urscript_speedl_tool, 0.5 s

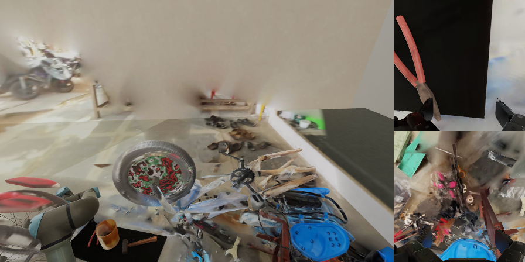R 426 769 298, 24 89 38, -83 -1 55, 88. L -747 1176 877, 32 95 -2, -91 31 29, 85. Camera 1201, 0 46 89, 100 0 0

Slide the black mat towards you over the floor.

speedl(in_tool([0.000, 0.000, 0.000, 0.00, 0.00, 0.00]), a=5) # right
rq_move(0) # right
speedl(in_tool([0.002, 0.001, 0.008, 0.00, -0.01, -0.02]), a=5) # left
rq_move(4) # left
